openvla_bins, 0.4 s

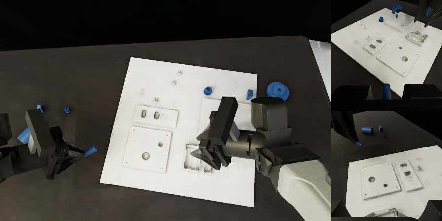R 78 86 676, -81 -5 59, 37 -82 44, 40. L -206 105 681, 75 -14 64, 49 77 -41, 10. Camera 735, 1 -42 -91

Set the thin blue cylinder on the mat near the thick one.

146 117 139 127 145 165 137 92 124 145 128 112 93 17
